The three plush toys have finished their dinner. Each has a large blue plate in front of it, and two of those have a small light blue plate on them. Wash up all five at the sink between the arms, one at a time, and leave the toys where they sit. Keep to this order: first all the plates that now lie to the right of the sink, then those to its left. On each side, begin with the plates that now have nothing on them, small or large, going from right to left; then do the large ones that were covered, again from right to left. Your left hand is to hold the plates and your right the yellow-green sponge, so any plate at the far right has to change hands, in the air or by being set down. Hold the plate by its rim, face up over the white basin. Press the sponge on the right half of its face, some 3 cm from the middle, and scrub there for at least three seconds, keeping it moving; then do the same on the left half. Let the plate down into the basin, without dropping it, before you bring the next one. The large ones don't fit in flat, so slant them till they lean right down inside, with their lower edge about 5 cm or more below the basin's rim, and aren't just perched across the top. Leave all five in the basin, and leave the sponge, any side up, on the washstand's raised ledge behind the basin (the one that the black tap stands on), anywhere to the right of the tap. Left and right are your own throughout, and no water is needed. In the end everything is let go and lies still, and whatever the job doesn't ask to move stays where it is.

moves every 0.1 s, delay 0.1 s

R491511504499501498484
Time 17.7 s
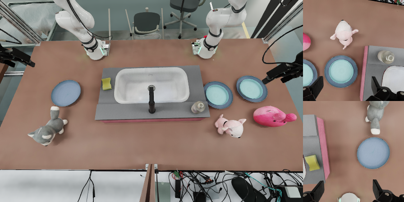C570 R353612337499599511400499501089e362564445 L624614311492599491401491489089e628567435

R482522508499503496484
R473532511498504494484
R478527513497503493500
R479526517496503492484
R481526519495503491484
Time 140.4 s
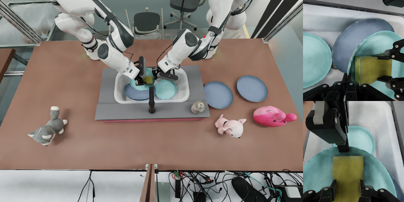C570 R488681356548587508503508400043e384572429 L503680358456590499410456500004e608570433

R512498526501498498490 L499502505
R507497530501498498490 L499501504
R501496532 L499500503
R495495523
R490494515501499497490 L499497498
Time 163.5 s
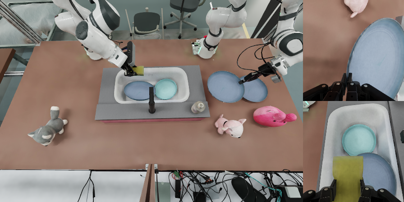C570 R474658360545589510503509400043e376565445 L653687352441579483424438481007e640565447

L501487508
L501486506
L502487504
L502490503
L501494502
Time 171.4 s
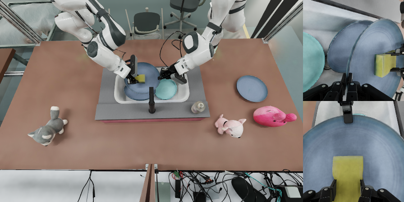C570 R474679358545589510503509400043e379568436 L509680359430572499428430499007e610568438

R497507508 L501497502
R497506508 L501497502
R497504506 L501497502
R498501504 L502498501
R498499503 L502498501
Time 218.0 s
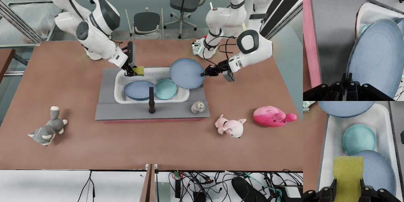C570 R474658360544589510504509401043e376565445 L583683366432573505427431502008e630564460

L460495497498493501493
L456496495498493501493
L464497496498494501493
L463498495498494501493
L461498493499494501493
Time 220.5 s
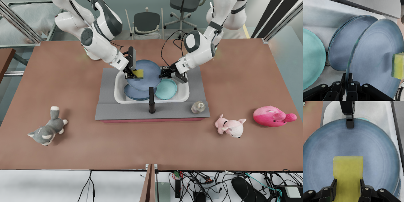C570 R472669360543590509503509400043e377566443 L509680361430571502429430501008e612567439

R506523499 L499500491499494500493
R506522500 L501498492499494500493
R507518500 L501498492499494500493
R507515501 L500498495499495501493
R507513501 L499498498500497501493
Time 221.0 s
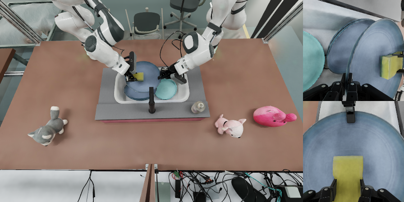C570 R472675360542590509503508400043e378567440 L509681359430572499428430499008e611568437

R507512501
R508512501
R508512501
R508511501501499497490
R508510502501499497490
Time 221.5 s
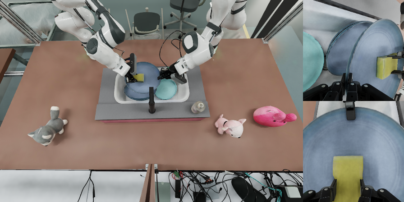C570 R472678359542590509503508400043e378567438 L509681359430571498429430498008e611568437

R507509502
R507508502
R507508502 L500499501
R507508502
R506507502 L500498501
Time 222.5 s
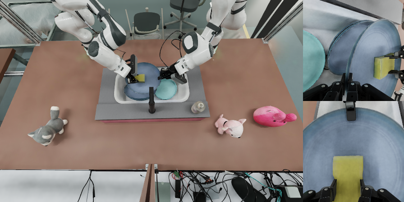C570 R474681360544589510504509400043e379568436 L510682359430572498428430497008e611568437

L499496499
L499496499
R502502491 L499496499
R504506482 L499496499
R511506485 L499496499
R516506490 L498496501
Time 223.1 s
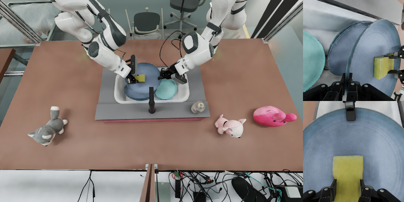C570 R475681358545589510504509400043e380568436 L510681358430571497429430497009e611568437

R514505506500501500490 L497497503
R509504519 L497497503
R498502525 L497497503
R487502528 L498498501
R477501517 L500498499
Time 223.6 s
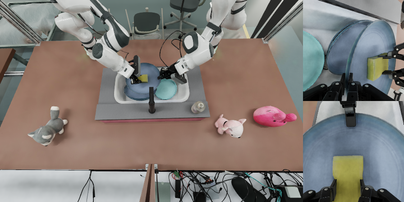C570 R479683361546588510504509401043e381569434 L509681360430571499429430498010e611568438

R471501507500500501490 L501498497
R473502492 L503499495
R475503479 L505500494
R483505475 L506503495
R493505474 L506504497
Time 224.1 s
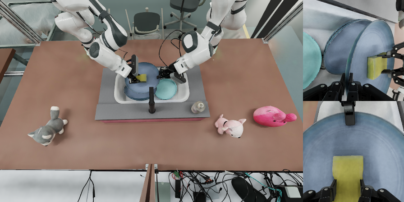C570 R476682359548587509503508400043e380569435 L508679359429570498430429499010e611567438

R503506485501499502490 L505505500
R509506496 L503505503
R506505512 L500504505
R503503525 L498503506
R495502529499499502490 L497501504
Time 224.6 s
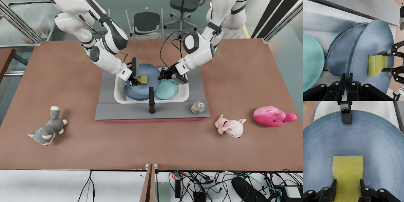C570 R479683358549587510504510401043e381570433 L510680359429571497429429497010e611567438

R484502530 L498500503
R475501519 L498499500
R469500508 L499497497
R472501492500500501490 L501497494
R475502478 L503498493
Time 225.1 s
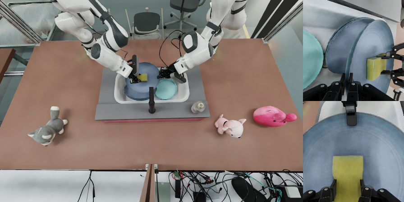C570 R478683362549587510505509400043e380569435 L508681361430571499429430498010e611567438

R484503475 L503499495
R495503474 L502501498
R506503487 L501502501
R511504498 L500503504
R509503513500499502490 L498502506
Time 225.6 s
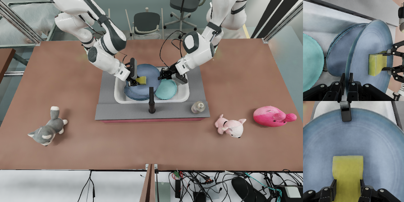C570 R477684356551586509503509400043e380569433 L510680358429571496429429497011e611567438

R506502526 L497502506
R497501530 L497501505
R486502532500500501490 L498500503
R476501520 L498499500
R470500508 L499498497
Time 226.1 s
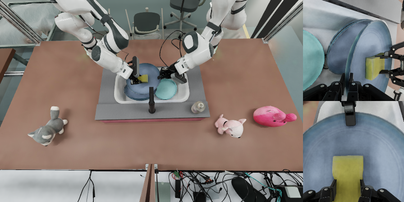C570 R479685362551585510505509401043e381569434 L509681361430571499429430498011e611567438

R473501491 L501498494
R476502478 L503498493
R485502474 L503500495
R495502473501500501490 L503501497
R513503482 L502503501
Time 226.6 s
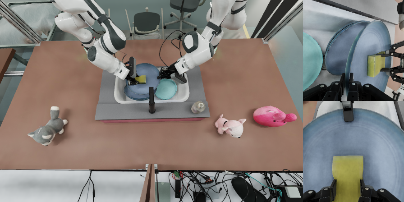C570 R476684358552585509503508400043e380569434 L509679358429571497430429498011e611567438

R527504490 L501504504
R527503494 L499504506
R536500497 L497503507
R542499497 L497501506
R535499496 L496500504
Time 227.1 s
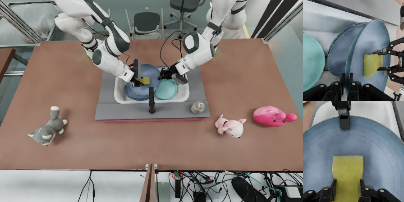C570 R485684356552585510505509401043e383572429 L510681359430571497429430498012e611567438

R531499499 L497500502
R525500501 L498499501
R516500512
R510501524 L498498499
R499502527 L499498498
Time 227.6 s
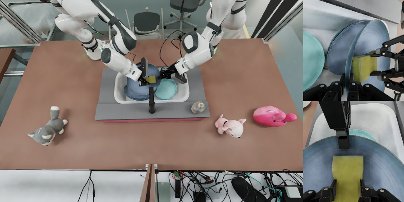C570 R494683358553584510505509401043e386573427 L509681360430571498429430498012e611567438

R488504530500500502490 L499498497
R479503520 L499496496
R473503511 L499495494
R475503496 L501495492
R478505484501499502490 L502496491
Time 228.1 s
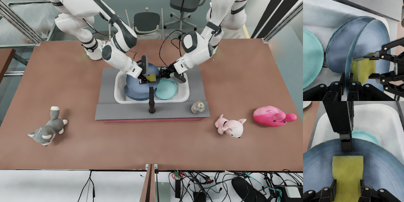C570 R493683360554584509504508400043e386573428 L508681361430571499429430498012e611567438

R485506480 L504499493
R493507477501499502490 L504501495
R501508488 L503503499
R507509498 L502504502
R504509514501498502490 L500504505
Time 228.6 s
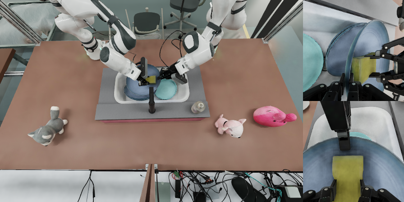C570 R494682356555583508503508400043e386573427 L509680358429571497429429497012e611567438

R502508527 L498503506
R495507531 L498502505
R487507534 L497500503
R479506523 L497498500
R472505513 L497496497
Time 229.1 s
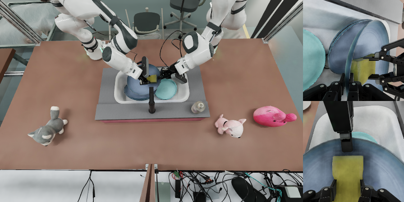C570 R494684360555583509503508400043e386573427 L509681361430572499428430497012e611567438

R475505497501498501490 L499496495
R477506484 L501497493
R485507479 L502499495
R493507477 L502500497
R502508488 L502502501
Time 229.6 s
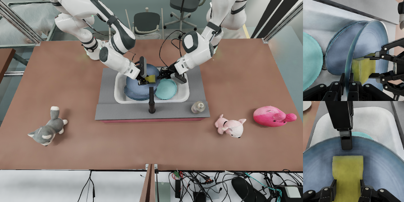C570 R493682357557582508504508400043e385573428 L509679358429571497429429498012e611567438

R508508498 L501504504
R505508513500499502490 L499504506
R503507526 L498503507
R496506531 L497502506
R488506534 L497500504
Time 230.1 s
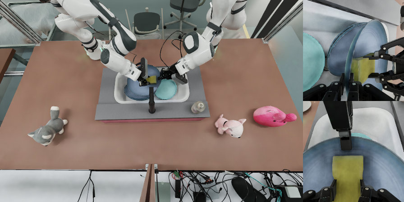C570 R495684359557582509504508400043e386574426 L510681359430571498429430498013e611567438

R480505523 L496497501
R474504512 L497495497
R476504496501498501490 L500495494
R479505483 L501496493
R486506478 L502498494
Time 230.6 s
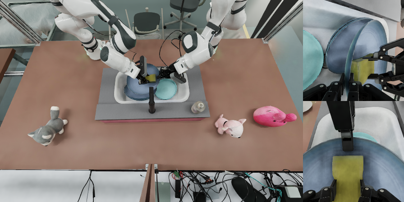C570 R493684360558581508504507400043e385573428 L508681360430571499429430499013e611567438

R494507475 L503500497
R488486486 L503502500
R479465496500498503490 L502504504
R477466500500498503490 L500505506
R479470501499499503490 L501507508
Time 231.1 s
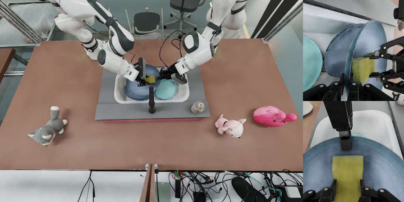C570 R492680356559580510505509401043e384573427 L508678357429570497430429499013e611567438

R482478502499499503490 L503509509
R484486502499500504490 L504509508
R484491503500500504490 L505509506
R484492502500500504490 L505507504
R485492502499500504490 L503504502
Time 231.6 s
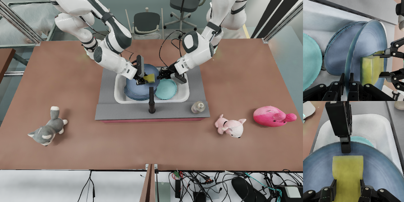C570 R490676356558581511506509401043e383571430 L509680359429571498429429498013e611567438

R489492502 L502502500
R495495503
R499498503
R501501502
R502502499
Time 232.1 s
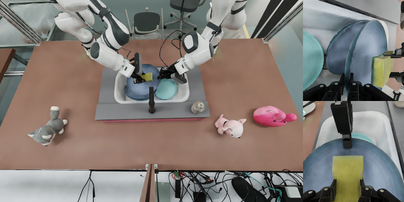C570 R487674357556582510505508400043e381570433 L509681359430571498429430498013e611567438

R502502497
R502501497
R503501497
R503501498
R503501498
R503501498
R503501498
R494492490 L498501495495503500490
R484483483500500501490 L496502490491505500490
R476474477 L494503487487508500490
R478475481 L493503488489507501490
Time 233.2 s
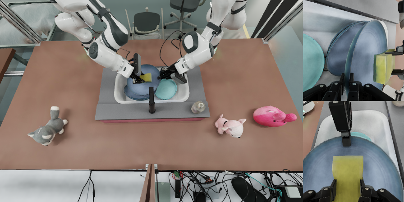C570 R484672354555583509505508400043e380569433 L510680358430571496429430505013e611568437

R475471482501500502490 L490505487489507501490
R474468484 L487507484488508501490
R471465483500499503490 L485509482486509501490
R477470488 L485509484489507501490
R475472485500500502490 L484510483489508501490
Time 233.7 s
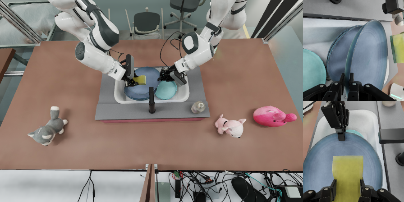C570 R475663345553584509505508400043e377569433 L509681355429570492431431522013e610568436

R474474482500500503490 L483510481487509501490
R474476480 L483510481486509501490
R473482474501499503490 L483511478484510501490
R474488469501499503490 L482512477483511501490
R481494474 L484511480486509501490
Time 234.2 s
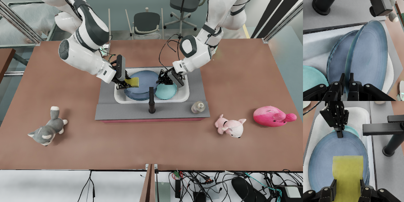C570 R465657338550586508504507400043e376569433 L507682350427568489434436540013e608570432

R488506470501499502490 L484515482488508501490
R492517467 L486519484490507501490
R495520467501498502490 L487520485491506500490
R496526465501498502490 L489525488494504500491
R498529463 L490529490497502500491
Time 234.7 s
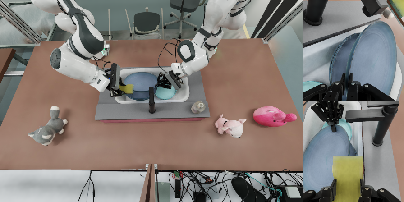C570 R458661326546588508503507400043e376572425 L504687346426566487439443555010e605573427

R499531462501498501490 L490532492498501501491
R501523469 L491527494
R501524468500498501490 L491527497
R501525467499497501490 L491527499
R500528464499497502490 L491528500
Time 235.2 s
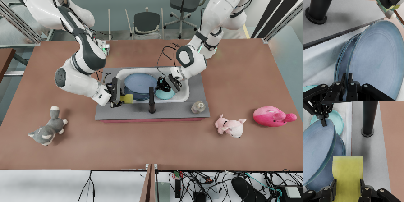C570 R455672315544590509503509400043e377579413 L504693343425564485440443555008e603575422

R501522470 L492525502
R503525475 L492522503
R504526481 L492519504
R505525485499497500490 L492517504500503499493
R505523487498497500490 L492516505500503499493
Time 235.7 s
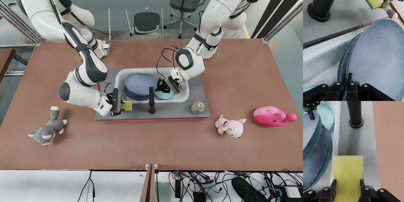C570 R454682308542590510503510401043e378585405 L504696343425564485439442555007e602577420

R505518488497497500490 L492516505500503499493
R505515491497497500490 L492515505500503499493
R505512494498497500490 L492515505500503499493
R506511495498497500490 L492514505
R506511496498497500490 L493512506
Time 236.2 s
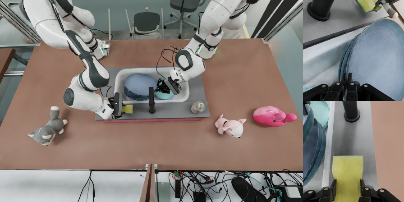C570 R453688306542590510502510401043e379589402 L503698342425564485440443556007e602578419

R506511495497497500490 L494508507
R506512496497497500490 L496504508
R505510496497497500490 L497501508
R505507497498497500490 L498500508
R504505498498497500490 L498500508
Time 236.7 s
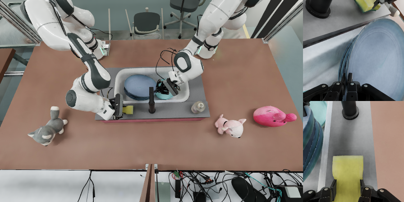C570 R454691305542590510502509400043e379590401 L502700342425565485440443556007e601579417

R504503498498497500490 L498500508
R504502498498497500490 L498500508
R504502498498497500490 L498500508
R505501498498497500490 L498500508
R505501498 L498500508
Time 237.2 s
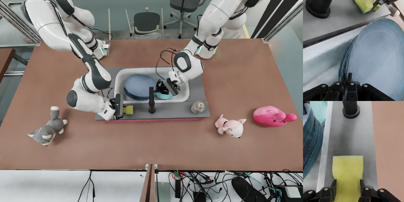C570 R454692305542590509505508400043e379590401 L502700342425565485440443556007e601579417

R504500498 L498500508
R502500498 L498500508
L498500508
L498500508
L498500508
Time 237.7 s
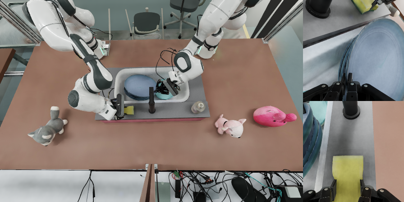C570 R455692304541591509506507400043e380590401 L502700342425565485440443556007e601579417

L498500508
L498500508
L498500508
L498500508
L498500508
L498500508
R500499502501501500533 L498500508500501500518
R500499502501501500533 L498500508500501500518
R500499501501501500533 L498500508500501500518
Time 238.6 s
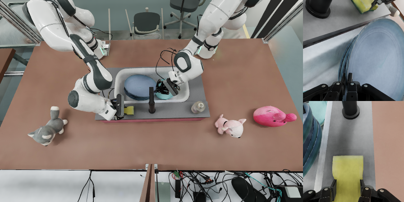C570 R455692304542590509506507400051e380591401 L501700343425565486441444557018e601579417

R500499501501500500525 L503500503501500500507
R500499501500500500512 L508499496
L508499496
L508499496
L508499496
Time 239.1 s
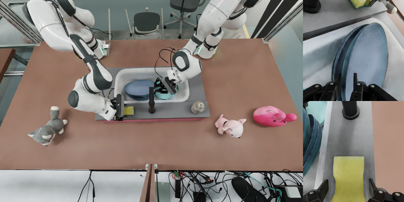C570 R455692304542590509506507400076e380591401 L500700345425565487442443558025e600580417

L507498496
L506498496
L504497497
L502496498
R489478501 L520480504
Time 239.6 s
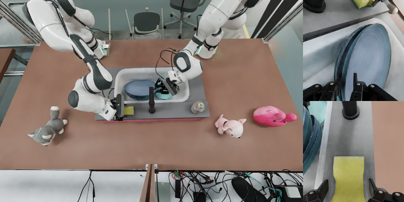C570 R455692304542590509506507400076e380590402 L502701344425565487441443557025e602578418

R478456501 L537464508
R464440509500500500509 L552451518500500500522
R454431519500501500509 L560443527500501500522
R460447521500500500511 L557448532500502500540
R469467522 L550456533500503499528
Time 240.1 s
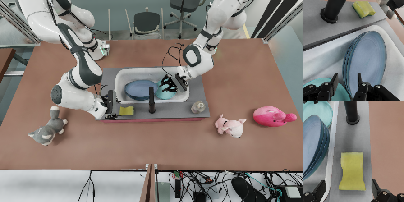C570 R446673305543590509505508400085e376584406 L518687345425564484439442555048e610571430

R479486520 L542465531500504499520
R486498516 L530476525500504498511
R490503511 L525480520500503498521
R492504508 L521483516500503498521
R492502506 L518484514500503498519
